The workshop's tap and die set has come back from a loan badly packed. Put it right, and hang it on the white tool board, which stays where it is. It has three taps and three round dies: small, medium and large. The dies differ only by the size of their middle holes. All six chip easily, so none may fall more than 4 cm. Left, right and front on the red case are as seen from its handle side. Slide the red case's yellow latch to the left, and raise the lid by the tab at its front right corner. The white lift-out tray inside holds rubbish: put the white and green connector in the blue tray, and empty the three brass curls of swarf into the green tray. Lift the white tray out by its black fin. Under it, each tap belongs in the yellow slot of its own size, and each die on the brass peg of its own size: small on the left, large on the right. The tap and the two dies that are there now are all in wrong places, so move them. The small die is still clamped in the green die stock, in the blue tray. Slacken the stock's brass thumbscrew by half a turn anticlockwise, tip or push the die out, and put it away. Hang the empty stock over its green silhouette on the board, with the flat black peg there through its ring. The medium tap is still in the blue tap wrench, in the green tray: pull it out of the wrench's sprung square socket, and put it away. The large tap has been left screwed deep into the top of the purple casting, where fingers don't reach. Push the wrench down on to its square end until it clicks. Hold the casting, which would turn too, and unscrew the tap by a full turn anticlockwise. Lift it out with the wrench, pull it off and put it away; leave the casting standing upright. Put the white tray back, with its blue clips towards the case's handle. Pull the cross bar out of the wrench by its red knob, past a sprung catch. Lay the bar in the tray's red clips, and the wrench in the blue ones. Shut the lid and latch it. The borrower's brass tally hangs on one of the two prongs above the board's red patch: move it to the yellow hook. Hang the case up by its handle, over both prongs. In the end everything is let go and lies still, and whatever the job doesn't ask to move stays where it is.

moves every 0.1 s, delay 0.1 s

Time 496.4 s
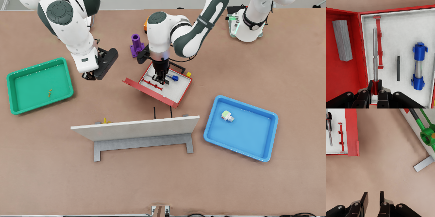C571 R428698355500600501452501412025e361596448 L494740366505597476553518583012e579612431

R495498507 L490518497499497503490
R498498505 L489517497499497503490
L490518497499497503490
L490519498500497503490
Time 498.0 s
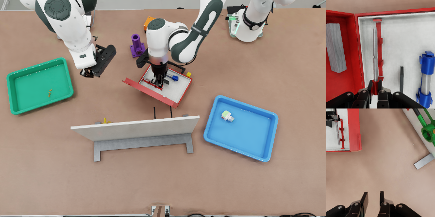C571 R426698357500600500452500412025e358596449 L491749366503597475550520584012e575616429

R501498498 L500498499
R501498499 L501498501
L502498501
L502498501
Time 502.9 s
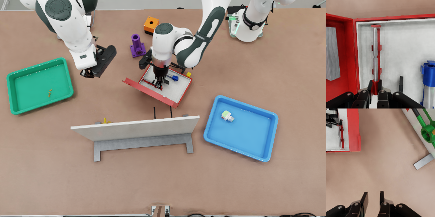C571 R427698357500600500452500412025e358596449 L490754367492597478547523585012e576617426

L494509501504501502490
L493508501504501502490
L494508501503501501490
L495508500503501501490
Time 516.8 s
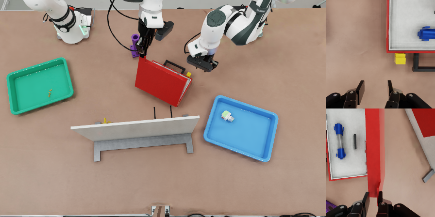C571 R472711390478591463457458421020e384601452 L545745389501600501413500549044e607597448

R517532521488500505500
R517534518487500506516
R517535516487500506516
R518536513487500506524
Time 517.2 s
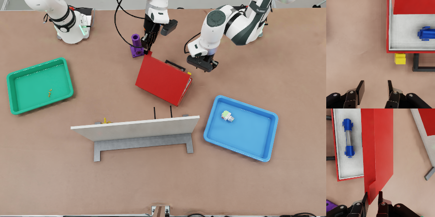C571 R475720398474586457459449424032e391603454 L545745389501600501413500549044e607597448

R518537511487499505513
R518538509486499505509
R517538508486499505500
R516539507487499505500
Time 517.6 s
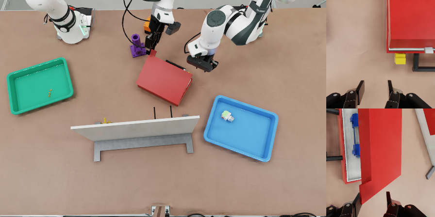C571 R478730404469581450461441429045e401608457 L545745389501600501413500549044e607597448

R516540506487499505500
R515538503487499505500
R513535501488499504500
R511526497489498503500
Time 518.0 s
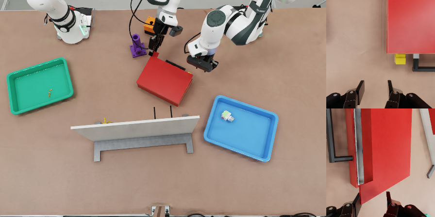C571 R480741408465575444464434434045e409615459 L545745389501600501413500549044e607597448

R510521495490498502500
R510517494491498501500
R509515494491498501500
R508514494492498501500
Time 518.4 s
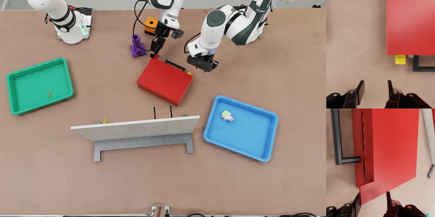C571 R481746409463572441466431436045e415619461 L545745389501600501413500549044e607597448

R508514494492498501500
R508513494492498500500
R508512494492497500500
R507512495493497500500
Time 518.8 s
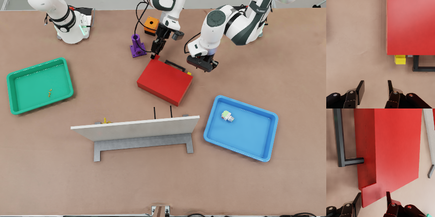C571 R481749409462570440466429438045e417622462 L545745389501600501413500549044e607597448

R506512495494497500500
R506510495494498499500
R507508495494498499500
R507506495494498499500
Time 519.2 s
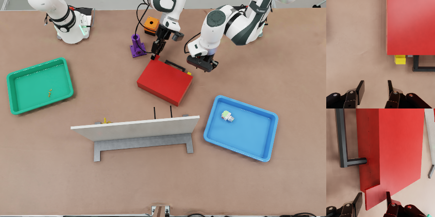C571 R481751409462570439467428439045e418623462 L545745389501600501413500549044e607597448

R507505495495497499500
R506505495495497499500
R506505495495497499500
R505505496495498499500
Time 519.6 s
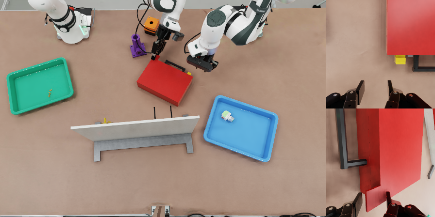C571 R482751408463569438467427440045e419624462 L545745389501600501413500549044e607597448

R504505497497498499500
R504503497
R503503497
R503502497
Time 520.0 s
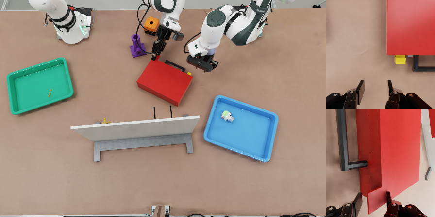C571 R482752408463566435468425442045e419625463 L545745389501600501413500549044e607597448

R503502497
R502502498
R501502498
R501502499
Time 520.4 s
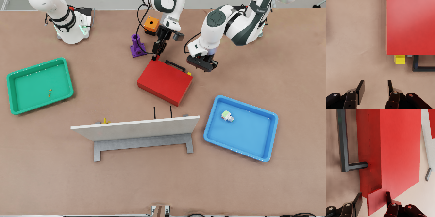C571 R482752408464567435468426442045e420625463 L545745389501600501413500549044e606597448

R501502499
R501502499 L491502500
R501502499 L483504499
R501502499 L475505499
R501502499 L468507498
R501502499 L464510497
R501502499 L462513497
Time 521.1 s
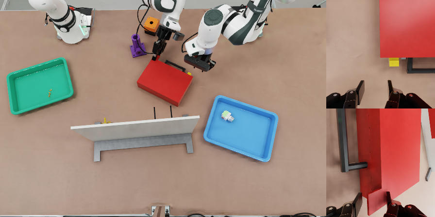C571 R482752408464567435468426442045e420625463 L540744389500600500413500550044e604598447

R501502499 L465516497
R501502499 L469519497
R501502499 L477516498
R501502499 L484518498
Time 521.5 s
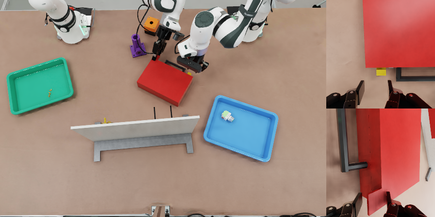C571 R482752408464567435468426442045e420625463 L533747389500600500413500550044e600600443

R501502499 L489518498
R501502499 L491517499
R501502499 L492514499
R501502499 L492514498
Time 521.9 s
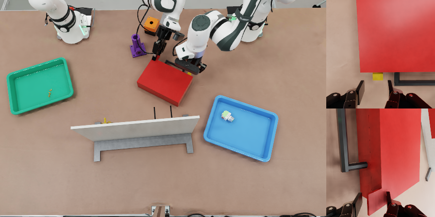C571 R482752408464567435468426442045e420625463 L532750389501600501413500550044e597601440

R501502499 L492514498
R501502499 L492515498
R501502499 L492516498
R501502499 L492514498
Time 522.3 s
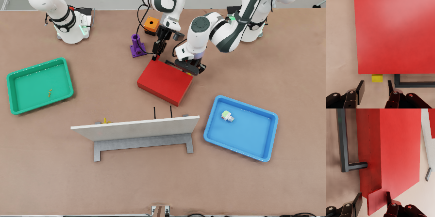C571 R482752408464567435468426442045e420625463 L532752389500600501413500550044e596602439

R501502499 L492511498
R501502499 L492509497
R501502499 L492507497
R501502499 L493506498
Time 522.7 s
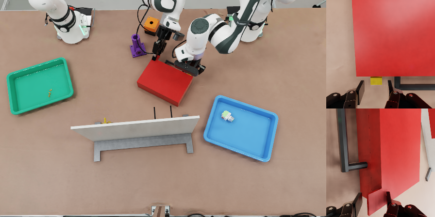C571 R482752408464567435468426442045e420625463 L531754389501600501413500549044e594603437

R501502499 L496505499
R501502499 L498503499
R501502499
R501502499
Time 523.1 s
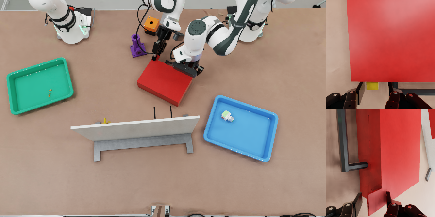C571 R482752408464567435468426442045e420625463 L530756388501600501413500549044e593604436

R501502499 L501498500
R501502499 L501498501
R501502499 L501498501
R501502499 L501498501
R501502499 L501498501
R501502499 L501498501
R501502499 L501498501
R501502499 L501498501
R501502499 L501498501
R501502499 L501498501
R501502499 L501498501
R501502499 L501498501
R501502499 L501498501
R501502499 L501498501
R501502499 L501498501
R501502499 L501498501
R501502499 L502498501
R501502499 L502499501
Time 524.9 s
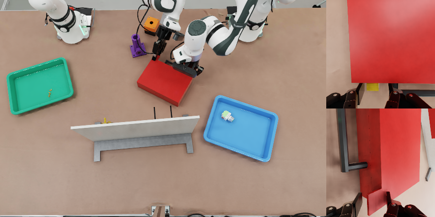C571 R482752408464567435467426442045e420625463 L529755388501600500413500549044e593604436

R501502499 L502500502
R501502499 L502500502
R501502499 L499500503
R501502499 L495500504
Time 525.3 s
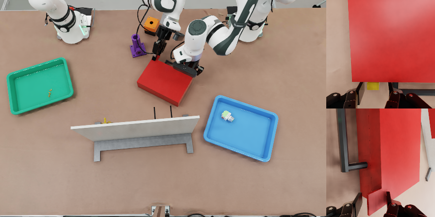C571 R482752408464567435467426442045e420625463 L530755388501600500413500549044e593604437

R501502499 L491500506
R501502499 L489500506
R501502499 L487500506
R501502499 L486500505
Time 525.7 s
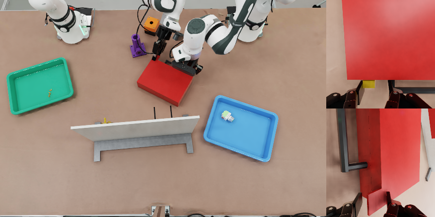C571 R482752408464567435467426442045e420625463 L528755390501600500413500549044e593603437

R501502499 L485500504
R501502499 L484500505
R501502499 L485501504
R501502499 L484501504
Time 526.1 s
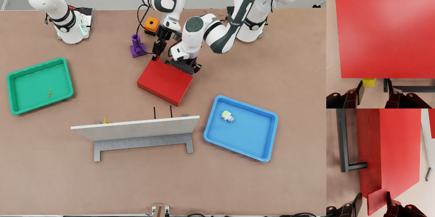C571 R482752408464567435467426442045e420625463 L526755392501600500413500549044e592603438

R501502499 L484501503
R501502499 L484502503
R501502499 L486502501
R501502499 L488503500
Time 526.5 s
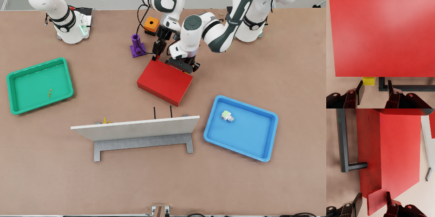C571 R482752408464567435467426442045e420625463 L524754393500600500413500549044e592603438

R501502499 L490503499
R501502499 L490503499
R501502499 L490503499
R501502499 L490503499
R501502499 L490503499
R501502499 L490504499
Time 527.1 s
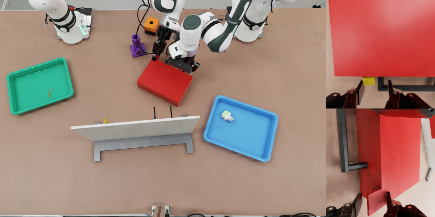C571 R482752408464567435467426442045e420625463 L524754393501600500413501549045e592604438

R501502499 L490504499
R501502499 L490504499
R501502499 L490504499
R501502499 L490504499
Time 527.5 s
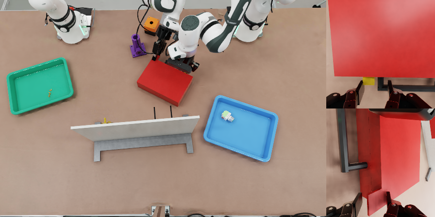C571 R483752408464567435467426442045e420625464 L524754393502600501412502548045e591604438

R501502499 L491504499
R503498501 L496500496
R505494503 L501496493
R508488509 L504487491
R509482514 L506478491
R508479519 L512465491500500502500
R504477522500501503500 L519454493
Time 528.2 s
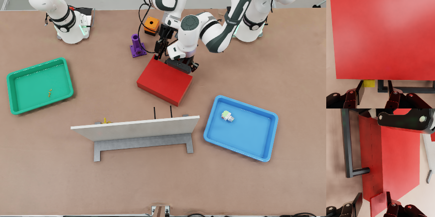C571 R487749409467567434466426442045e420625464 L523751391501600500412501548045e593603439

R501478522501502504500 L524452495501499501500
R503478524502502504500 L535456495501496501500
R507478526503502503500 L545463495501494501500
R511477528504503503500 L553470495501492501500
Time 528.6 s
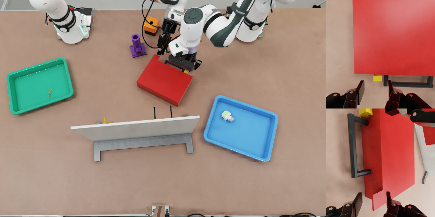C571 R491744413467566432467425443045e420625466 L526739387501600499411502545045e600599444

R519488519505503503485 L559475495502492501500
R526500508505503503485 L560476496502491502500
R531513499505503504485 L559476496502491502500
R532522491505503504500 L558475497501491502500
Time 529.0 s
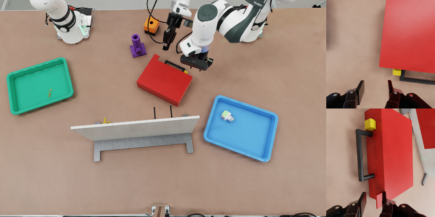C571 R500741416469567433466426442030e422629467 L540732382502600499407502536045e609596451

R532526487505503504500 L557474498501491502500
R532526485506503504500 L556475499501491502500
R527521487506503503500 L556475499502491503500
R521516489507503502500 L555476499501491503500
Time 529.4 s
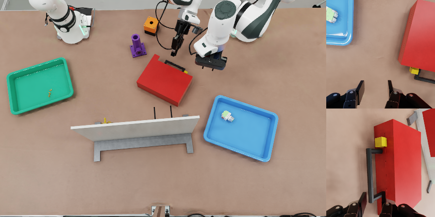C571 R511749410469567433466426441030e429640465 L553724378503600499403503526045e617595457

R516513492507503502500 L554476499501492503500
R508506497506503502500 L553477499501492503500
R503502502506503503500 L553477500501492502500
R498499506506503503500 L553478499501492502500
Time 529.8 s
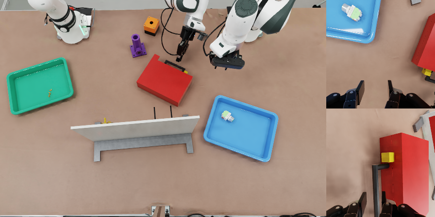C571 R516753406469569434465427441030e433647463 L566717375502600500401502516045e623595464

R495497508505503503500 L552479499500492502500
R493496508505503503500 L549481499500493502500e525505528
R492497508505503503500 L543483501500494501500e523505526
R494497506504502503500 L537487503500496501500
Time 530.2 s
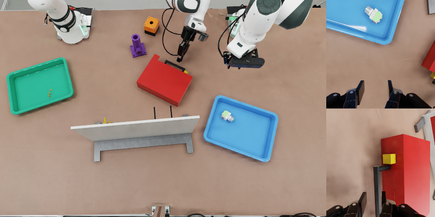C571 R516753407467569436465428440030e433648462 L579710371502600500400502506045e627596469

R496497504503501502500 L526491506500497501500
R497498502 L522493506
R498500501 L520494506500498501500
L520495505
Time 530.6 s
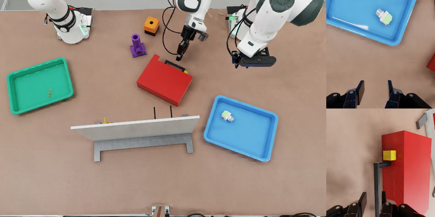C571 R515752408466570438466429438030e433648462 L584708370501600500400501503045e630596472

L520495505500498501500
L519494505
L518494505500498501500
L517494504
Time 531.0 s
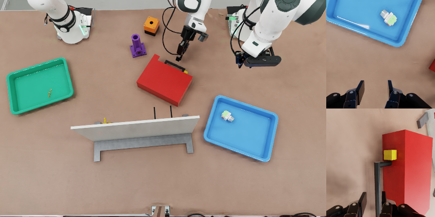C571 R515753408465571438466429438030e433648462 L587706370501600500400501500045e631596473

L516494504
R499498500 L513496505
R499498500 L511497506
R499498500 L509498506
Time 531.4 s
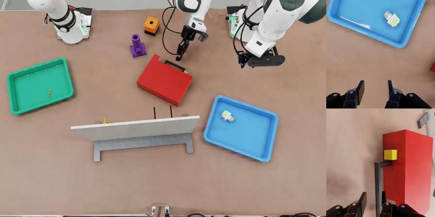C571 R515753408465571438466429438030e433648462 L588705369501600500400501499045e631597474

R499498500 L509499506
L509499506
L509499506
L508499506
L506499506
